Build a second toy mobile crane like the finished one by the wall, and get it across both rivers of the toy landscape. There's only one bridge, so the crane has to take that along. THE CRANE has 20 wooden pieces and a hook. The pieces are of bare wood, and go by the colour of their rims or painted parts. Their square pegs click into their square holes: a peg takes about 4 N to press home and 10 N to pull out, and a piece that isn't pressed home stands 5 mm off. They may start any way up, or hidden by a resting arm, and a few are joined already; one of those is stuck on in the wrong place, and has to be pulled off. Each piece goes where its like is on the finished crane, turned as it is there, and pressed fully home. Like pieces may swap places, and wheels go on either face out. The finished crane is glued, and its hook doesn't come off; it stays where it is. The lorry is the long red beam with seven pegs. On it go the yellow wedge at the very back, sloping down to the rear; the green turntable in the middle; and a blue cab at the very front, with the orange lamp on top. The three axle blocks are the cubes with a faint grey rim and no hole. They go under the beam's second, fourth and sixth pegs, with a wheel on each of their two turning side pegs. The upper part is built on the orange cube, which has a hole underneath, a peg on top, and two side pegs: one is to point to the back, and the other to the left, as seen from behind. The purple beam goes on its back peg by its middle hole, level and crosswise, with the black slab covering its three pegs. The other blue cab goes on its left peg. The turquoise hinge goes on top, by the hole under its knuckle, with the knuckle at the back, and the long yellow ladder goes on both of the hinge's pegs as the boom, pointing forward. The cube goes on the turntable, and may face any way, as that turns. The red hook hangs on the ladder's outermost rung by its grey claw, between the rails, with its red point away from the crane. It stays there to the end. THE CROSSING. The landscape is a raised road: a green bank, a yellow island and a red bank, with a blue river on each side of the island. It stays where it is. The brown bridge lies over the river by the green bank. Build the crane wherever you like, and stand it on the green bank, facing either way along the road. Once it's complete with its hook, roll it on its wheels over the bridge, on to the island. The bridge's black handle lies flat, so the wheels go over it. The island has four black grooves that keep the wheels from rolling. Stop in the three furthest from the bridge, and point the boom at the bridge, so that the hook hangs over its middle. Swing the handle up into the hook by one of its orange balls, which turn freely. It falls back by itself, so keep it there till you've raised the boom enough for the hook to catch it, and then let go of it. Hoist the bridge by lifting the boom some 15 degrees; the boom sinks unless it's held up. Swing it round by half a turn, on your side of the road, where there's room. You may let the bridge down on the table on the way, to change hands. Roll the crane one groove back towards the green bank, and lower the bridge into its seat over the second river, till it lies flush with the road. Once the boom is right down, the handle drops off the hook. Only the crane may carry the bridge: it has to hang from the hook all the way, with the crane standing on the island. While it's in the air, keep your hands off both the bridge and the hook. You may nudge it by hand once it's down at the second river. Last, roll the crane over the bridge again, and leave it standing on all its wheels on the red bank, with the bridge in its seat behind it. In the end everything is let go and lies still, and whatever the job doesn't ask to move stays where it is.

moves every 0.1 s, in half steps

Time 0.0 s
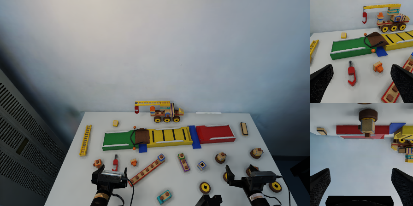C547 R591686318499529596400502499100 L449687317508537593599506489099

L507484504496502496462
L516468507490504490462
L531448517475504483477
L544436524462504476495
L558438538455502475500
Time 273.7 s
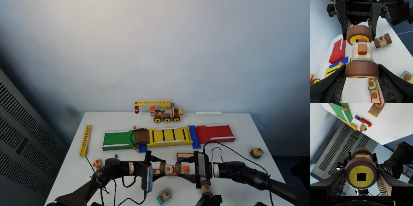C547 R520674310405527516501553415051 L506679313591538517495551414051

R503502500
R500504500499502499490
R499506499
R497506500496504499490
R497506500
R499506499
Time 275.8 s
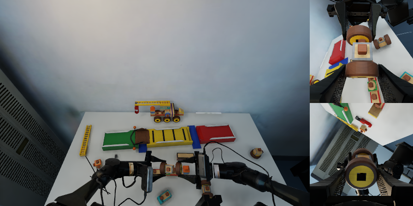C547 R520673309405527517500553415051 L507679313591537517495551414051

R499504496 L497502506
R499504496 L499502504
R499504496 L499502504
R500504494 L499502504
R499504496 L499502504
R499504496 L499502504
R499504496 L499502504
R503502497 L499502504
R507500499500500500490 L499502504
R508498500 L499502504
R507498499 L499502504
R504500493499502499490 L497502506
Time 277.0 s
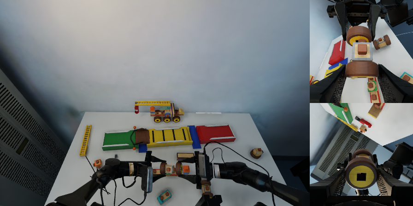C547 R521673309405528517500553415051 L507679312591537516495551414051

R501498487496502499490 L497502506
R501500490 L497504506
R500504494 L496504507
R499506499 L496504507
R499504499 L496504507
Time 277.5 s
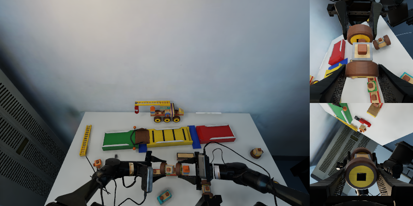C547 R520673308406528517500552414051 L507679312592537516495551414051

L496502507
L496502504
L496502504
L497502506
L497502506
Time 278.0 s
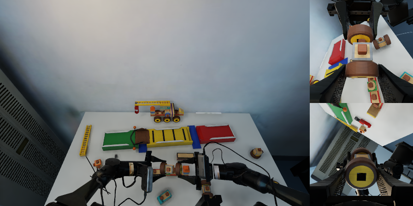C547 R520673308406528518500552414051 L507679312591537516495551414051

L496502504
L497502503
L499502504
L497502503
R497502500 L496502504
R496502501 L497502506
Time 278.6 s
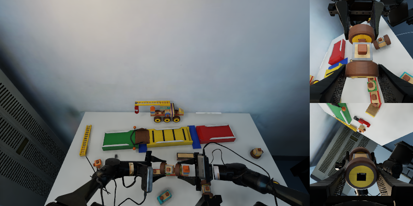C547 R520673308406528517500551414051 L507679312592537516495550414051

R496506507501500501490 L497502506
R496512513500496503490 L496504507
R494514517500494503490 L496504507
R494516517500494503490 L496504507
R494516517 L496502504
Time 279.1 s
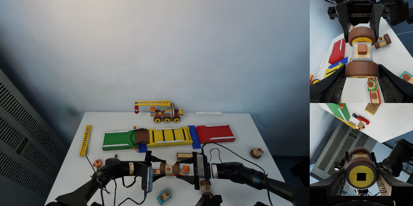C547 R518674309404525514501550413051 L507680313591538517495550414051

R493514516501496501490
R490514516503496500490
R493512513 L501496499
R497510511 L503494497
R497508508 L504492493
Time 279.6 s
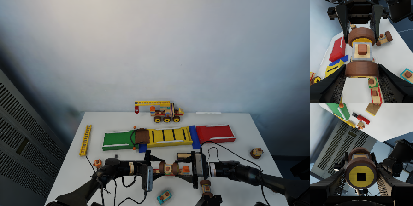C547 R517676310404524512502550413051 L506680314590540519495551414051

R497508508 L504492493
R499508507 L504492493
R499506507 L504490493
R499506507 L504490493
R499506507 L504490493
R499506507 L504490493
R499506507 L504490493
R494508508503498500490 L504490493
R492508511 L504492493
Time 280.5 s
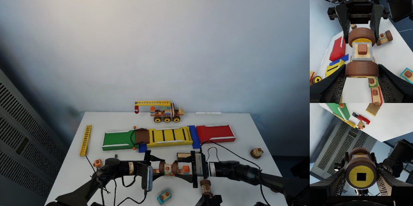C547 R517676310404524512502550413051 L505681314590540519496551414051

R487510510501496501490 L506490492
R484510510500496503490 L507488490499504496490
R484508507 L508488489497506494490
R486506506501496504490 L510486487499506493490
R487504501501494504490 L511482483500508492490
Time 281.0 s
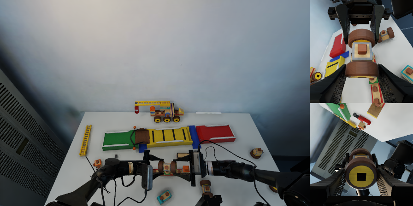C547 R516678312403522512501550413051 L504682316588542521497550413051

R490500499500492503490 L513480482500510492490
R492498497501492501490 L516478482501510490490
R492498497501494501490 L517476480501510490490
R492496497501494501490 L517478480501512490490
R493496496501494501490 L517476480501512490490
R493496496501494501490 L517476480501512490490
R493496496501494501490 L517476480501512490490
R493496496501494501490 L517476480501512490490
R493496496501494501490 L517476480501512490490
R499492493501498499490 L517476480501512490490
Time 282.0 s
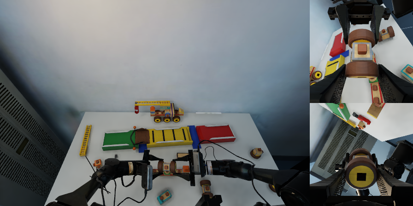C547 R515678313403522511501550413051 L504682316588542522498550413051

R504486487501502496490 L517476480501512490490
R511482483501508493490 L517476480501512490490
R516480479500512492490 L514480480500510492490
R516484482499510493490 L511486486501508493490
R516486487500510494490 L504492493
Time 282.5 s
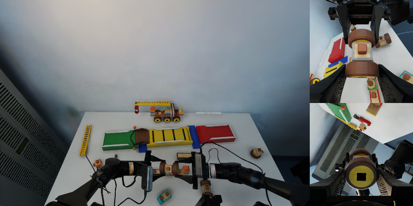C547 R517675310405525516499550413051 L506680313591538517495549413051

R511492494500508494490
R507498499500504497490
R506502500 L494504506
R506502503 L496506507501496504490
R506502503 L496506507501496504490
R506502503 L496506507501496504490
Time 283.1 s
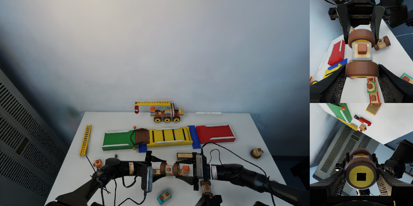C547 R518674308405527518498550413051 L507679312592536515495549413051

R504502501 L496504507501496504490
R504502501 L496504507
R504502501 L496504507
R504502501 L493504507
R504502501 L493504507
R504502501 L496504507
R504502501 L494506506
R503504503 L493506507
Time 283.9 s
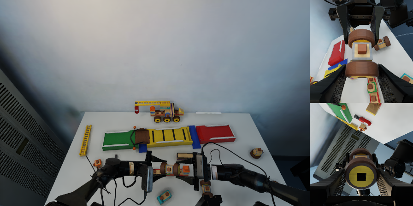C547 R518673308405526517498550413051 L507678312592537515495550413051

R503504503 L493506507
R503504503 L493506507
R501504501 L493508507
R501504501 L493508507
R501504501 L493508507
R503504503 L493508507
R501504501 L493508507
R503504503 L493508507
R503504503 L494506506
R503504503 L494506506
R501504501 L494506506
R501504501 L494506506
R500506503 L494506506
R499506504500500500490 L494506506
R496508507500498503490 L496506504
R496508507501498504524 L496506504
R497504506501498504524 L497504503
R499502504500500503519
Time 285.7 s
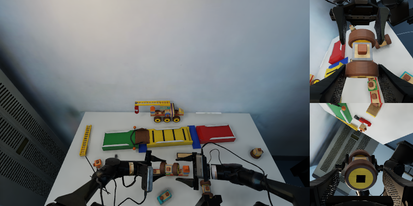C547 R518675309405526517498550414071 L507679313591538517495550414051

R496498501
R503494497
R510492496
R530480496
R544468493501498507500
